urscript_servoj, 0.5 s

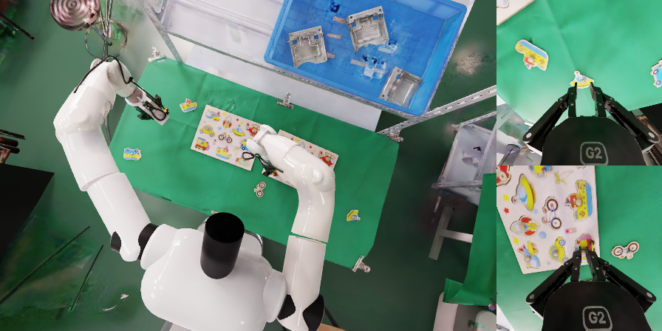R joints -63 101 66 62 -83 -78 -99, 341 -64 23, -3 -20 -98, -99 15 0, 11. L joints 59 -39 -59 -41 66 70 33, 369 493 38, -1 0 -100, -95 32 0, 30. Camera 205 -8 1233, 9 4 -100, 37 -93 -1
servoj([-1.1014, 1.7568, 1.1433, 1.0846, -1.4544, -1.3628, -1.7202]) # right
rq_move(227) # right
servoj([1.0356, -0.6796, -1.0288, -0.7159, 1.1436, 1.2278, 0.5758]) # left
rq_move(176) # left

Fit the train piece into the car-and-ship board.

servoj([-1.1071, 1.7608, 1.1439, 1.0601, -1.4487, -1.3678, -1.7412]) # right
rq_move(174) # right
servoj([1.0602, -0.6852, -1.0320, -0.7138, 1.1388, 1.2065, 0.5735]) # left
rq_move(175) # left
